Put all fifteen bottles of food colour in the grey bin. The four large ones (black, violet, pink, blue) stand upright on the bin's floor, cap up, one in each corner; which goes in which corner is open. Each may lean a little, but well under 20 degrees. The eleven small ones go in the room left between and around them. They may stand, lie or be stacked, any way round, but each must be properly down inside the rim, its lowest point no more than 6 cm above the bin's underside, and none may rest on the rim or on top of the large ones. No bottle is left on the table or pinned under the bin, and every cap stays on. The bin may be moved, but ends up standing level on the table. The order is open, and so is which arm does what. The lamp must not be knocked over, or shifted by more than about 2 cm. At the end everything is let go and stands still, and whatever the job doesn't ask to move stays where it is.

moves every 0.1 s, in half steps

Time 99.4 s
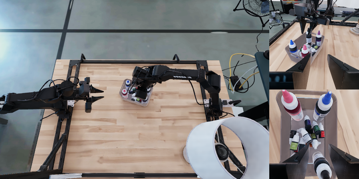C566 R509723355464592518531494595036 L457703335593534516517500401027

R595424457503490545528
R605434454501492543518
R608442455501492539500
R590466465502494523500
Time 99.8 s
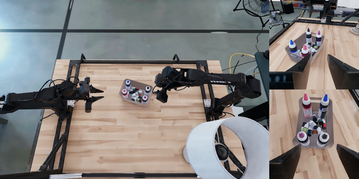C566 R530709346439578516526501596059 L457703335593534516517500401027

R571486476501498509500
R538498488
R512500496
hold
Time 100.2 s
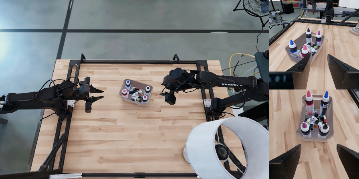C566 R536708344437576515525501597059 L457703335593534516517500401027

hold
hold
hold
hold
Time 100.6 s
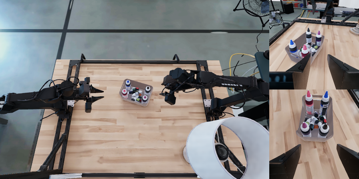C566 R536708344437576516525501597059 L457703335593534516517500401027

hold
hold
hold
hold
